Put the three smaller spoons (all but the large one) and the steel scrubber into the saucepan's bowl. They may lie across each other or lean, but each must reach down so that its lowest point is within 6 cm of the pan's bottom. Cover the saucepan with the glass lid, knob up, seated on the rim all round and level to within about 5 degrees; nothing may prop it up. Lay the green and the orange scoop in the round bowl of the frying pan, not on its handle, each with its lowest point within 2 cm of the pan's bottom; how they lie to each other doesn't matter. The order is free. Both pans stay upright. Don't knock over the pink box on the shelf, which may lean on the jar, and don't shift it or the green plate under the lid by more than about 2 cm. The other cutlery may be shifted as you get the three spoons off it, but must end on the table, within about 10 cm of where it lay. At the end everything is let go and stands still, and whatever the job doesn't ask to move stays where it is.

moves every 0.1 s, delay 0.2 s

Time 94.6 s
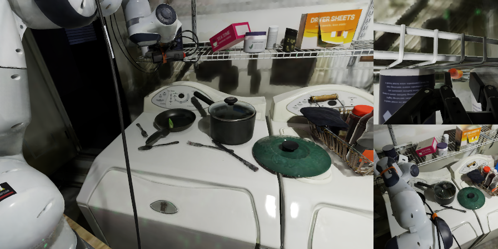C530 R466535501479544587403498478027e437485341

R500502515501502498500
R500500513
R501499511
R501498509
R501498508500502498500
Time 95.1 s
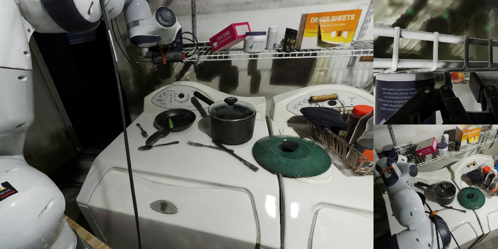C530 R465536504479544588402498478027e438487343

R501498507500502498500
R501498507
R500499506
R500499504
R500500502
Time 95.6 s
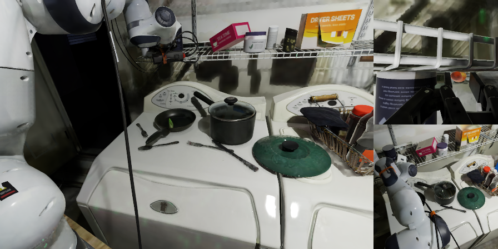C530 R465536505481544588402500478027e438488344

hold
hold
hold
hold
hold
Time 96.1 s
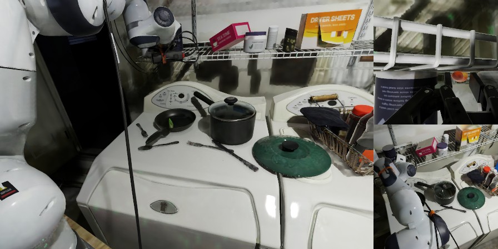C530 R465536506482544588402500480027e438488345

R500500502
R499501504
R499501504
R499501504
R499501503500500500474
R500500502500500500474
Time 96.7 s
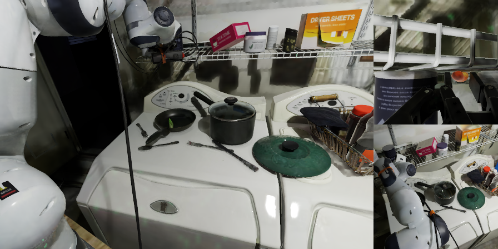C530 R465536506482544588402500480027e438488345

R500500502500500500477
R500500501501500500485
R500500501501500500485
R500500501500500500485
hold
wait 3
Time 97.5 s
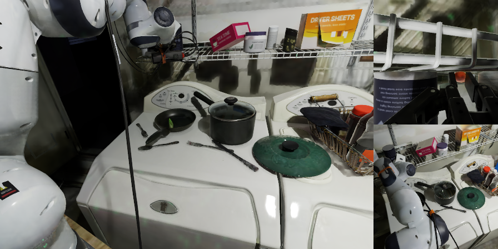C530 R465536507482544588402499480015e438489345

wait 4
R501495494
R502490489
R503486482
R503483476
R504482463
R504484452
R503486445
